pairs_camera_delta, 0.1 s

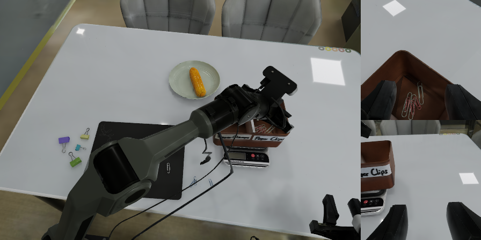R 352 184 540, 16 -63 76, 99 12 -11, 36. L 248 -32 654, 62 -1 78, 55 71 -43, 45. Camera 733, 0 -53 -85

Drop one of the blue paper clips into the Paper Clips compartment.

R: position x=+0 y=+0 z=+0 rotation rx=+0.0 ry=+0.1 rz=-0.1 grip=-1 | L: position x=+2 y=-4 z=-4 rotation rx=+0.6 ry=+1.1 rz=-0.7 grip=+1
